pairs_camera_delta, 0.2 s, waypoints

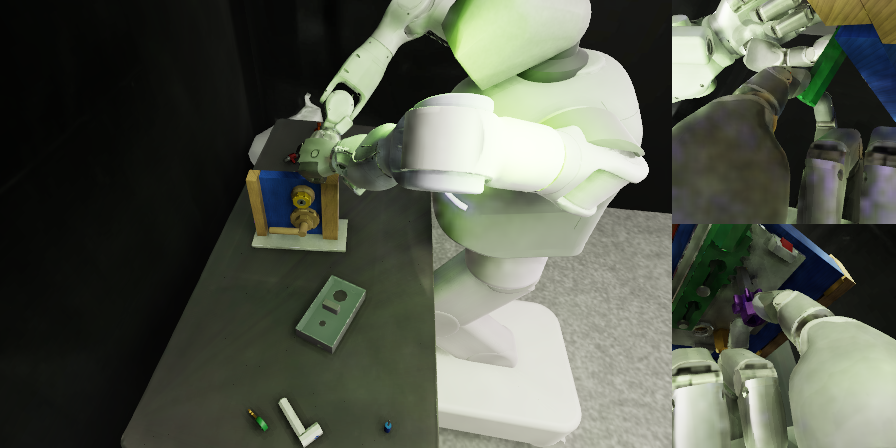R -76 -138 1054, -24 73 -64, -12 -68 -72, 13, tips -47 -80 195, -46 -101 195, -29 -73 101, -9 -76 96, 11 -84 87. L -51 -161 973, -10 5 99, -100 1 -10, 13, tips -41 85 192, -42 107 192, -23 80 98, -2 81 92, 15 86 84. Camera 826, 0 -70 -72

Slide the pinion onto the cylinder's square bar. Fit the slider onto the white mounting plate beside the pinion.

R: position x=+0 y=+2 z=-3 rotation rx=-0.2 ry=-0.2 rz=-0.1 grip=-13 thumb thumb_x=+0 thumb_y=+0 thumb_z=+0 index index_x=+0 index_y=+0 index_z=+0 | L: position x=+0 y=+0 z=+0 rotation rx=+0.0 ry=+0.0 rz=-0.1 grip=-13 thumb thumb_x=+0 thumb_y=+0 thumb_z=+0 index index_x=+0 index_y=+0 index_z=+0 middle middle_x=+0 middle_y=+0 middle_z=+0
